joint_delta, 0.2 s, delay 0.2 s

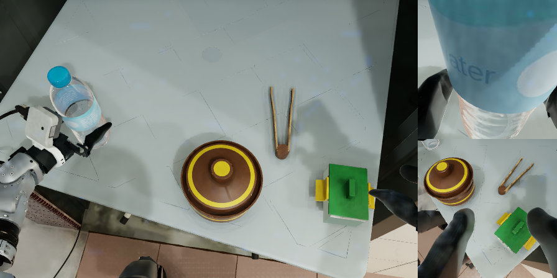R joints -53 -120 48 -6 86 32 53, 261 -246 243, 59 54 -61, 62 -78 -8, 44. L joints -24 39 -15 42 -41 -5 -36, 401 231 71, 87 -42 -26, -43 -90 3, 70. Camera 88 -32 681, 43 5 -90, 11 -99 0

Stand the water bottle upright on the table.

R499501500500500500500501 L523511504473493505505501
